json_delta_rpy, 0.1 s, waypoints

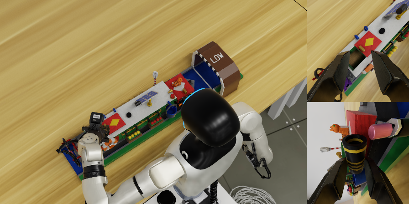R 240 -158 78, 94 20 -27, -26 -7 -96, 26. L 303 156 173, 48 -53 -70, -74 -67 0, 35. Camera -308 417 1554, 37 -29 -88, -62 -79 0

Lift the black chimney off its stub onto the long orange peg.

{"right": {"position": {"x": 0.1, "y": 10.4, "z": -0.7}, "rotation": {"roll": -0.5, "pitch": 0.2, "yaw": 0.0}, "grip": 0.20}, "left": {"position": {"x": -0.3, "y": -0.4, "z": 0.0}, "rotation": {"roll": 0.3, "pitch": -0.2, "yaw": -0.4}, "grip": 0.45}}
